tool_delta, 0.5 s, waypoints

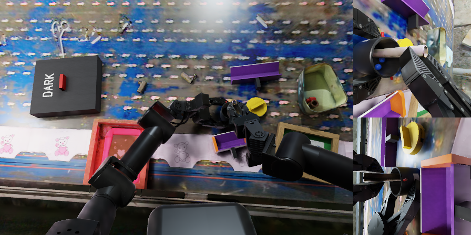R 142 913 314, -17 65 74, -98 0 -22, 18. L 136 1000 313, 89 46 6, 7 0 -100, 72. Camera 1015, -8 95 29, 100 8 0

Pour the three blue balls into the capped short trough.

R499525498500499500482 L500500500500500500459
